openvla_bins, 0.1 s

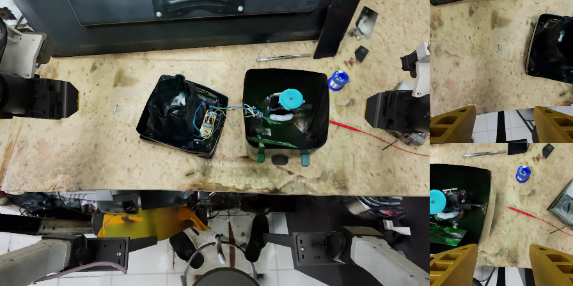R 321 -67 489, -4 -24 97, 100 -3 3, 49. L -294 -81 482, 5 -10 99, 100 9 -4, 54. Camera 735, 1 -31 -95

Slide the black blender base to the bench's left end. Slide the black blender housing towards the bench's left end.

123 132 133 129 129 131 132 147 125 133 123 131 132 146
